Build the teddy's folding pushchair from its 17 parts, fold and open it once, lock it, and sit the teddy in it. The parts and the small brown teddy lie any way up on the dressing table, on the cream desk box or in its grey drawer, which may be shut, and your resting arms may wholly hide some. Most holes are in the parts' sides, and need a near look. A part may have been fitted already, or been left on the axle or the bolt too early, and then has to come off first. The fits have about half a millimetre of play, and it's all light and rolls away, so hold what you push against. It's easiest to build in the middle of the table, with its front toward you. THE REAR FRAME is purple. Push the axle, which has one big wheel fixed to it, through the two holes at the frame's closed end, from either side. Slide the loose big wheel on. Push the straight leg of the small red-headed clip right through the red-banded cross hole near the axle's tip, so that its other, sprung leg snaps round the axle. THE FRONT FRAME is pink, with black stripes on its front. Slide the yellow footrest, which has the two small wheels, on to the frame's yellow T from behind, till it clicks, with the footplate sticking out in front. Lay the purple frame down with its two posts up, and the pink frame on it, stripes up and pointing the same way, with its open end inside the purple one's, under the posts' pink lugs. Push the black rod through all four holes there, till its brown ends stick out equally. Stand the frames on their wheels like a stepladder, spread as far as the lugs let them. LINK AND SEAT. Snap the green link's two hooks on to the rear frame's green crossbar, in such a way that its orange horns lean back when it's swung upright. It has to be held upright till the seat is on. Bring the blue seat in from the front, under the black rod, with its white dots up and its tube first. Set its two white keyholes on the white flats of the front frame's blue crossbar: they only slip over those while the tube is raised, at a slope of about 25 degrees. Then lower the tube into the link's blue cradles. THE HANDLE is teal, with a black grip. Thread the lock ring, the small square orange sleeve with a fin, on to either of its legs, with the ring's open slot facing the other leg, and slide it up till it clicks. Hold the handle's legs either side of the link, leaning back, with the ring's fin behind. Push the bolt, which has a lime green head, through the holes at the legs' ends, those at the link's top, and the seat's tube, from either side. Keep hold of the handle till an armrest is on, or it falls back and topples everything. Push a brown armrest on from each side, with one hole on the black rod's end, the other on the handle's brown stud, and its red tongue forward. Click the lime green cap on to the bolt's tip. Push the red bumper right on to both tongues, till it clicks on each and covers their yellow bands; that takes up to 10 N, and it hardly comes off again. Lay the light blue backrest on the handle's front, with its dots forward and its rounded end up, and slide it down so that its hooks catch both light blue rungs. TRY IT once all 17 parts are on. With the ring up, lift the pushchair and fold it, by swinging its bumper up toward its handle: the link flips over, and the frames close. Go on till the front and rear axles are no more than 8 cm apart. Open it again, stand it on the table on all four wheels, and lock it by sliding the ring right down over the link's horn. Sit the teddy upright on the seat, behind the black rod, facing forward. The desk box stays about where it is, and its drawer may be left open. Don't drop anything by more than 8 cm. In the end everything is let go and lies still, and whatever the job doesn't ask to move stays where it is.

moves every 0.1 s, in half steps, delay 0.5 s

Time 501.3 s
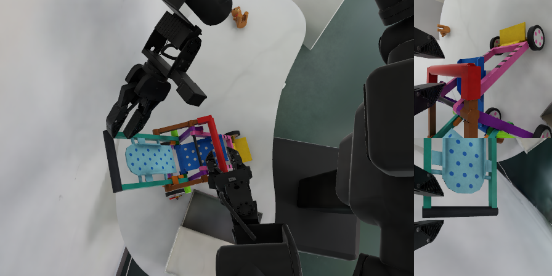C576 R452647288444550434444419486037e554586378 L512677284483571568403501475039e527578174

R484514480 L496520517
R486520480 L494522519503500501500
R488518485 L496518517
R489512489 L497514510
R490510491 L495510510
R490508491 L493510511
R492510490 L495512510
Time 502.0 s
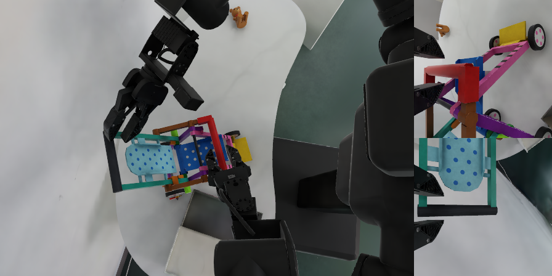C576 R451648286444550434444418486037e552586376 L512679287483571569403501475039e525579177

R493508492 L497510508
R493508494 L497508508
R494506496 L497506508
R497506497500500500463 L497502503501500502462
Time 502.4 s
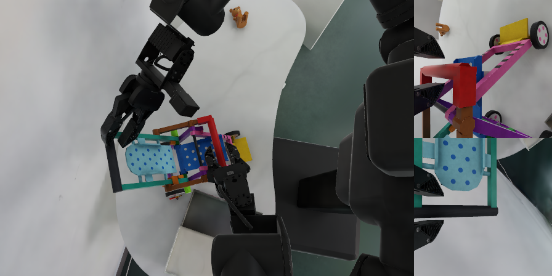C576 R449650283444550434444419486037e549587374 L511681289483570569403501475039e522580180

R499504498500500500463 L496500501501500502462
R499502498500500500474 L498500501500500500472
R500502500500500500481 L498500501500500500482
R500502500500500500481 L498500501500500500482
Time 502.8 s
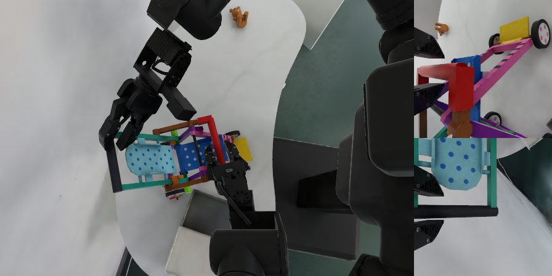C576 R447651282444550434444419486037e548588373 L511683290483570569403501475039e520581182

R500502500500500500481 L498500501500500500482
hold
hold
hold
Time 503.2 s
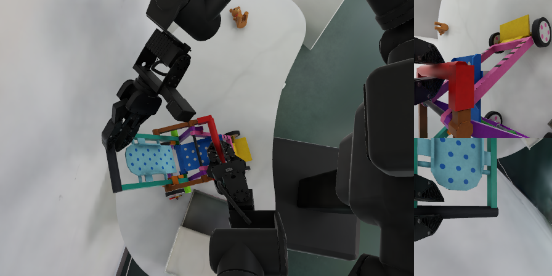C576 R447651282444550434444419486020e548588372 L510683291482570569403500475020e519582182

hold
R500494500 L500494500
R500488500 L500488500
R500476500 L500476500
R500462500 L498464501
R503448501498500507490 L496458501
R505440502496500512490 L494454502
R508450503497500514490 L494462502502500499490
R508462503497502514490 L494472502503500497490
R508472503497502514490e516506520 L494478502504500494490
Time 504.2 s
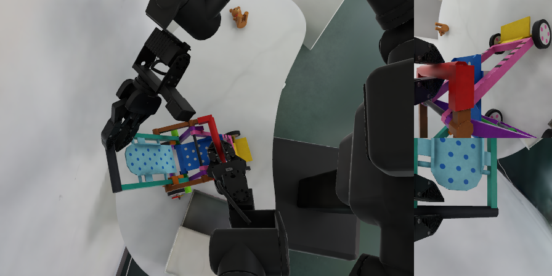C576 R448649282445551434443419485020e548587373 L511680290483571569403501475020e521579181

R508476505495500515490e517510521 L494478502503500492490
R507478506494500513490 L494476500503500490490
R508482505494502513490 L494474502504500488490
R509488507497502514490 L493472503507500485490
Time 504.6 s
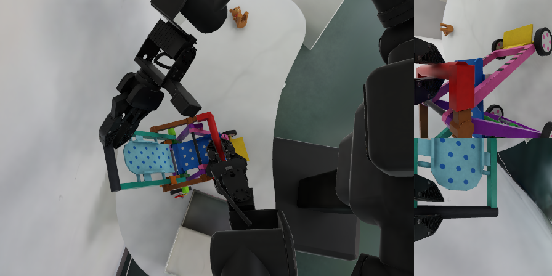C576 R449642282442546433449415486020e551585375 L510675290484571569403502475020e524576180

R512494508497500514490 L493472503508500482490
R514500508496500512490 L492472501507500478490
R515506507497502510490 L494472500508502476490
R516510509497502510490 L492472501509500473490
